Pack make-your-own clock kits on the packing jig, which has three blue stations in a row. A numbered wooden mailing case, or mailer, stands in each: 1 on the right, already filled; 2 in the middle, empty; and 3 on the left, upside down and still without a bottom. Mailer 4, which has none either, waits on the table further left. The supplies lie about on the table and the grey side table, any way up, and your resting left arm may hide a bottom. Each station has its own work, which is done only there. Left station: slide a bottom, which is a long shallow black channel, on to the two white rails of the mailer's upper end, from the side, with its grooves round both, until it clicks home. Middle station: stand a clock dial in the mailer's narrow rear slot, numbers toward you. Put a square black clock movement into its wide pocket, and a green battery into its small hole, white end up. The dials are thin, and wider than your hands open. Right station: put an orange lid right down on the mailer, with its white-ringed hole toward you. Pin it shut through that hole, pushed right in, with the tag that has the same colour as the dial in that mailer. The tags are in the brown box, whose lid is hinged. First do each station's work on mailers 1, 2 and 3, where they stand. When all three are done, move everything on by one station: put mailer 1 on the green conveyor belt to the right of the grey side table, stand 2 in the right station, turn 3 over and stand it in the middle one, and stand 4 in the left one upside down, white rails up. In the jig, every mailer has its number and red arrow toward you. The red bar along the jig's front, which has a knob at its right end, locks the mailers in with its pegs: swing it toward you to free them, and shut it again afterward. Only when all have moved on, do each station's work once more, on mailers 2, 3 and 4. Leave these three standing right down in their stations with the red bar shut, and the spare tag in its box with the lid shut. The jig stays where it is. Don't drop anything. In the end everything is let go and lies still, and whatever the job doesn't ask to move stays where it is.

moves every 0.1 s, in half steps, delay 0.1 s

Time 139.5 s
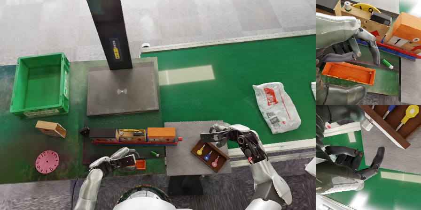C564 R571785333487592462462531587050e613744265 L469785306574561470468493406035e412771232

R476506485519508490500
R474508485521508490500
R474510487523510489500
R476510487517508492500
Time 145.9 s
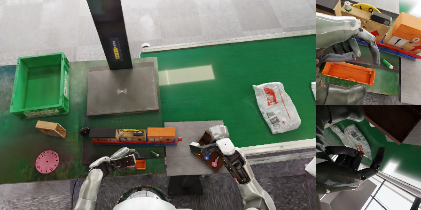C564 R568780332522597506474500596051e604761252 L469785306574561470468493406035e412771232

R497502494
hold
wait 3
R500514496502500496500e501502492
R501552488506502485500e503506477
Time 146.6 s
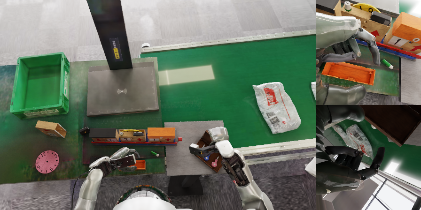C564 R568780330524597507474499597051e603762249 L469785306574561470468493406035e412771232

R496596468509502473500e505510457
R489622443510498467500e506512445
R479620424512490468500e507508441
R475600420509484475500e508504447
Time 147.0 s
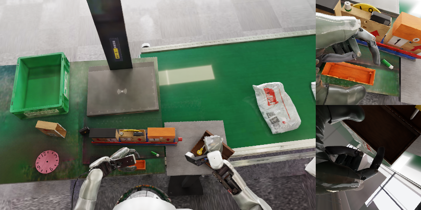C564 R566797324541589517474494596051e604764242 L469785306574561470468493406035e412771232

R481564440504486485500e506502463
R493528471501494494500e504500483
R501510492
R502504500
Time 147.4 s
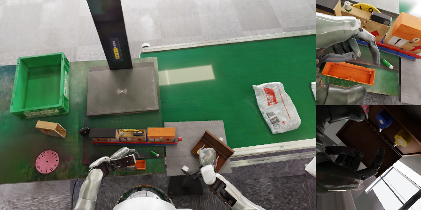C564 R562807315548585524466493594051e605765236 L469785306574561470468493406035e412771232

R502502500
hold
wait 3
R502506502500500500488
R504512502500500500488
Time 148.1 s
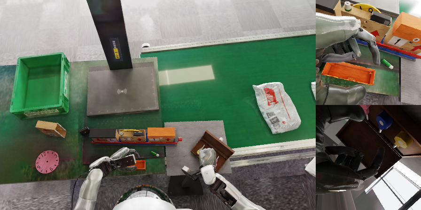C564 R563808315548584524466493594050e605765236 L469785306574561470468493406035e412771232

R506516501500500500494
R504514502e486512485
R502514500e484512484
R500516496
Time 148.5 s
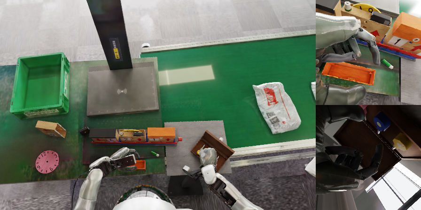C564 R564810316548584525466492594043e604765235 L469785306574561470468493406035e412771232

R502512498
R504510500
R504510500
R502510500
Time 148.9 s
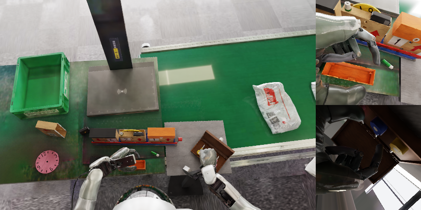C564 R564812316548584524466492594043e603766234 L469785306574561470468493406035e412771232

R502510500
R500510500
R500510500
R500510500
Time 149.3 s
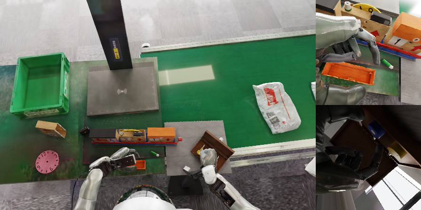C564 R565814316548584524466493594043e603766234 L469785306574561470468493406035e412771232

R502508500
R502508502
R500508500
R500508498498502500460
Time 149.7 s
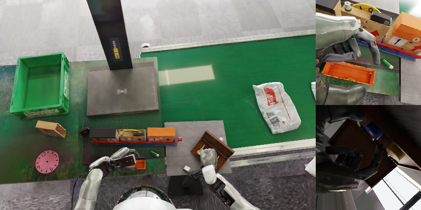C564 R566815316548584525466492594043e602766234 L469785306574561470468493406035e412771232

R500508496496502500460
R500504496498500500479
R500504496498500500479
R500504496498500500479
R500504496
R500504496
R500504496
R500504496
R500504496
R500504496
R500504496
R500504496
R500504496
R500504496
R500504496
R500504496
R500504496
R500492496
R500480496
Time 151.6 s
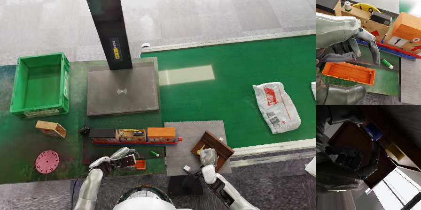C564 R566815316548585523467493594025e602766234 L469785306574561470468493406035e412771232

R500468502
R501466508
R501478508
R503488506
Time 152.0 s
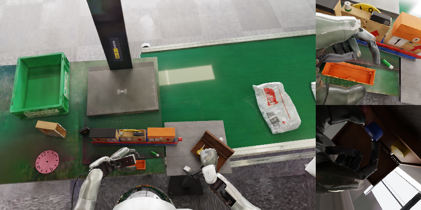C564 R565812315548585522467494594025e603766234 L469785306574561470468493406035e412771232

R503490506
R501490506
R501492506
R501492506
R501492506
R501494506
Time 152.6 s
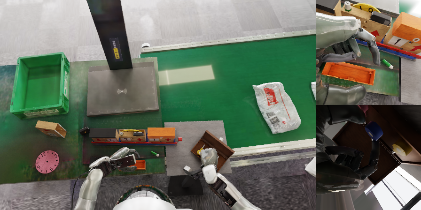C564 R565811315548585522467494594025e603766234 L469785306574561470468493406035e412771232

R500496504
hold
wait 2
R477498507500492502490e493502511
R414488520499474506490e478508539
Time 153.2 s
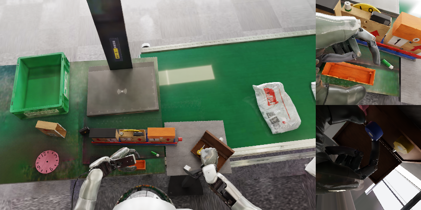C564 R564810316547585524465493594025e602766237 L469785306574561470468493406035e412771232

R342474528497450508490e458512573
R302454531501434506483e443508599
R305442523504430500500e440498606
R338444511506440495500e445490595
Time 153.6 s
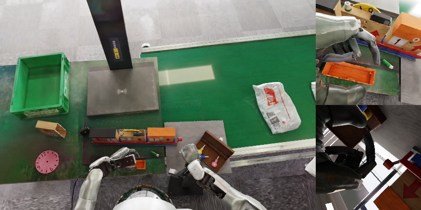C564 R534805319533587537434493575000e596767247 L469785306574561470468493406035e412771232

R500500500500500500500
R500500500500500500500
R484508488497490494500
R468488500500490500500
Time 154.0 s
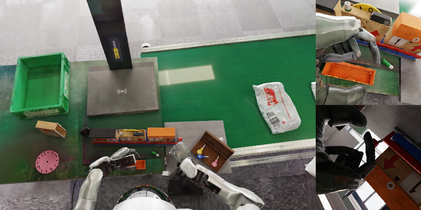C564 R522801320528586543423492564000e593766255 L469785306574561470468493406035e412771232

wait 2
R500504496
R500504496
R562520493497512490500e527498475
R679540477491536473500e574488429
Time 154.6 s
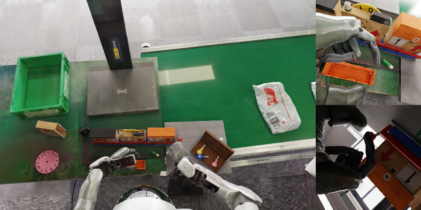C564 R523801320529586543424494564000e593766255 L469785306574561470468493406035e412771232

R714542467490542465500e587480417
R624526472493522479500e551484452
R533508488497504494500
hold
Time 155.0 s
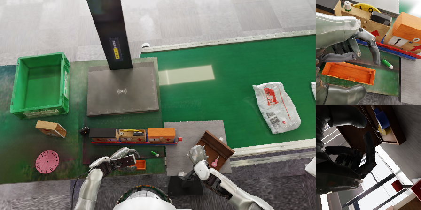C564 R552807316550581531438508578000e603764245 L469785306574561470468493406035e412771232

hold
hold
R500498500500500500540
R500498500500500500540
R500500500500500500527
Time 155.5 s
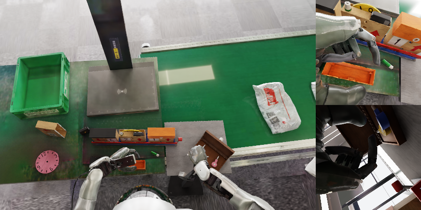C564 R552806316550581531438509578022e604763245 L469785306574561470468493406036e412771232

R500500500500500500506
hold
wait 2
R502508502498502502500
R504514502
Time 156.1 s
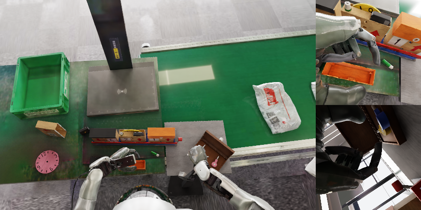C564 R552807316550581531438508578036e604763245 L469785306574561470468493406036e412771232

R504516502496502502500
R504516500494502503500e512486519
R504514502e515484522
R509508509500502500500
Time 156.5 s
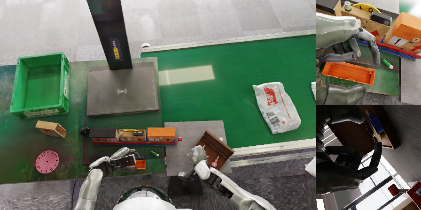C564 R552810316548583527439509579036e604763246 L469785306574561470468493406036e412771232

R505508506498502502500
R504510502
R502506502
R502506500e505492509
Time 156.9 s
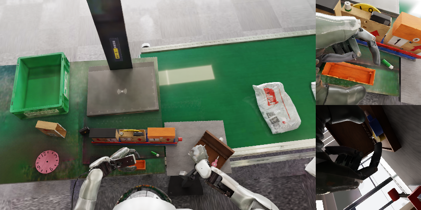C564 R553811317548584526439510579036e605761248 L469785306574561470468493406036e412771232

R502508500e505492511
R506508503
R504508504
R504510502
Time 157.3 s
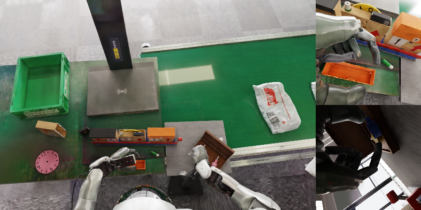C564 R554812317548584526440509579036e606761249 L469785306574561470468493406036e412771232

R502510502
R502510500
R500510500
R500510500
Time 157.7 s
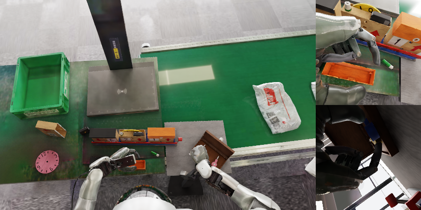C564 R555814317548584526440509579036e606761249 L469785306574561470468493406036e412771232

R500506498498500500463
R498502498498500500463
R498502498500500500477
R498502498500500500477
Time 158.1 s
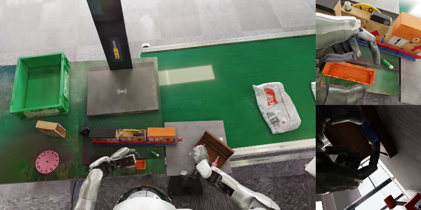C564 R555815317548584526440510579027e606761249 L469785306574561470468493406036e412771232

R498502498500500500477
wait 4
R500490500
R500478500
R500468502
R503468506
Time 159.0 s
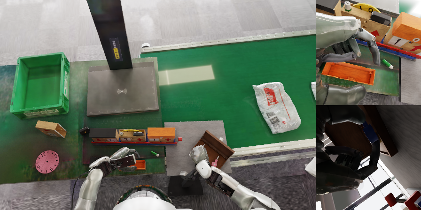C564 R554813317548584525440511579027e606760249 L469785306574561470468493406036e412771232

R503478506
R503488506
R503494506
R503494506
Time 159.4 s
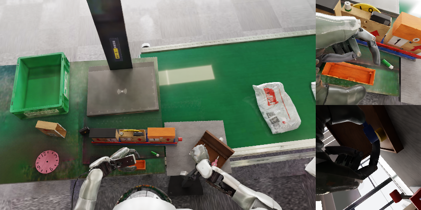C564 R555810317548584526440510579027e607760249 L469785306574561470468493406036e412771232

R501494506
R500494504
R500496502
hold
hold
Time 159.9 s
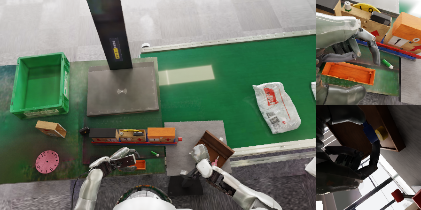C564 R555809317548584526440510579027e607759250 L469785306574561470468493406036e412771232

hold
R487496506502490502490e501496508
R451488512509466505490e503488526
R415482512517438506490e503476546
R404480503520420502490e505466560
R418484487518416496490e505460560
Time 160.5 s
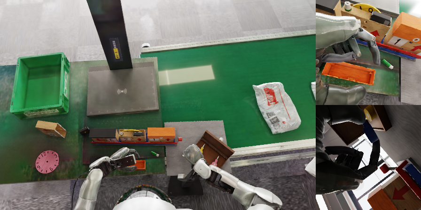C564 R542807318533583545417502556027e608756255 L469785306574561470468493406036e412771232

R443492480515424490490e506462552
R474498485509450491490e504472534
R494498497504480496490e502486514
hold
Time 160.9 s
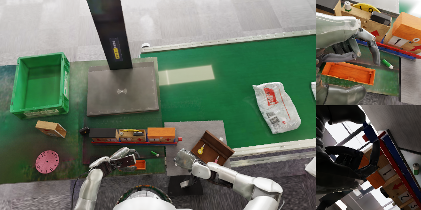C564 R531806314512577562401502516027e608750264 L469785306574561470468493406036e412771232

hold
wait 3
R492500501500496500490e496502504
R469494510502484504490e484502516
R440484521503468508490e466504534
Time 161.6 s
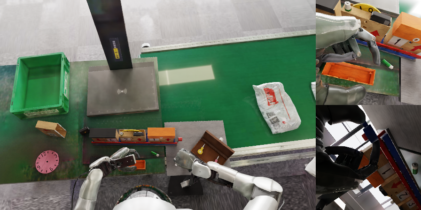C564 R530806315509577563401502512027e607750265 L469785306574561470468493406036e412771232

R419474530507456507490e449500550
R409464535511448505490e438496559
R409458531512442503490e431488564
R417454528516442500490e430482560
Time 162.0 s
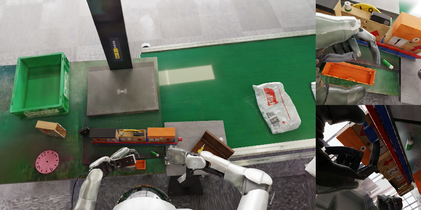C564 R515801319485575565402499478027e598750274 L469785306574561470468493406036e412771232

R432456524518448498490e436480552
R450466518516458496490e448482540
R469478512510476497490e467486524
R485490506504490498490e483494512
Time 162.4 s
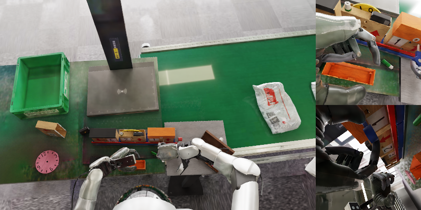C564 R504794323465568564415505448027e588746283 L469785306574561470468493406036e412771232

R494496501
hold
hold
hold
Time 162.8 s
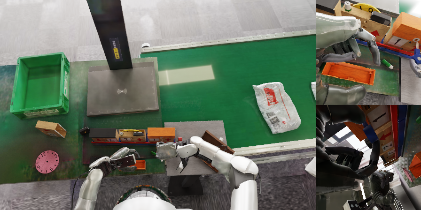C564 R503793324464568564417506445027e586745285 L469785306574561470468493406036e412771232

R496498500502498498490
R496496502502494496490
R497498506502494498490
R499500510
R501502510
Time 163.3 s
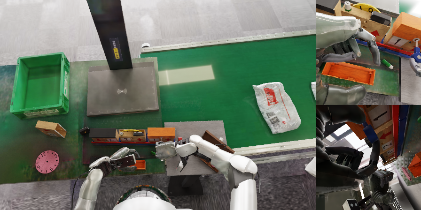C564 R502793325463568563418508443027e585745285 L469785306574561470468493406036e412771232

R501500506
R499500506
R499500508
R499500508
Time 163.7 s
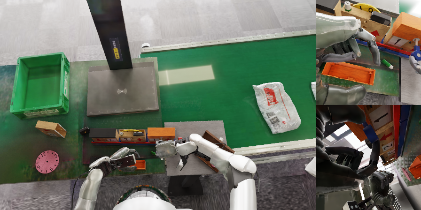C564 R502793326463568563418508443027e584745286 L469785306574561470468493406036e412771232

R501500506
hold
hold
hold
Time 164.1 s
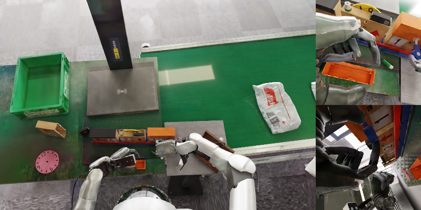C564 R503793327463568563418508443027e583745286 L469785306574561470468493406036e412771232

hold
R499498506
R499500508
R499500510
R499500510
R499498510
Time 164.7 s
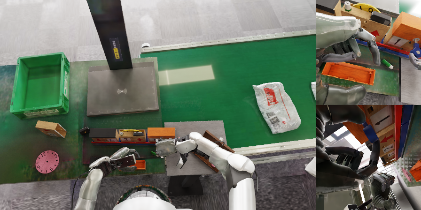C564 R503793328463568563418508443027e582744287 L469785306574561470468493406036e412771232

R499498510
R499498508
R499500508
R499500508
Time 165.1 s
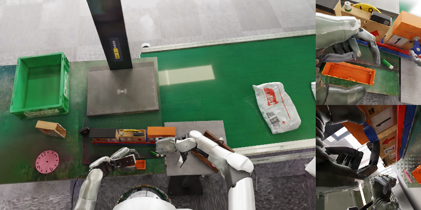C564 R502793330463568563418508443027e581744287 L469785306574561470468493406036e412771232

R499500508
R499500508
R499500508
R498500504
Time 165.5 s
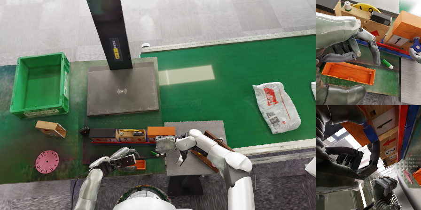C564 R502793332463568563418508443027e579743288 L469785306574561470468493406036e412771232

hold
hold
hold
R500500502498500498490
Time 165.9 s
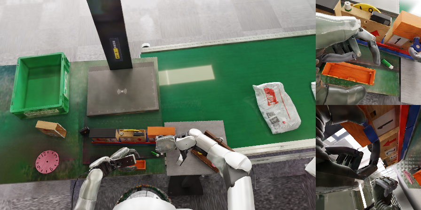C564 R502793332463568563418508443027e579742289 L469785306574561470468493406036e412771232

R501498506496500498490
R501498506
hold
hold
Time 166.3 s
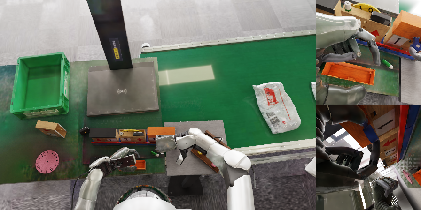C564 R502793333463569562419508442027e578741289 L469785306574561470468493406036e412771232

hold
R500500498498502500520
R500500496498502500520
R502500496500500500517
R504502498500500500505
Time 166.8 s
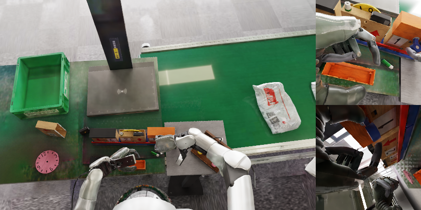C564 R502793332463569562418507443038e578741289 L469785306574561470468493406036e412771232

hold
hold
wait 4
R505492491
R509482487
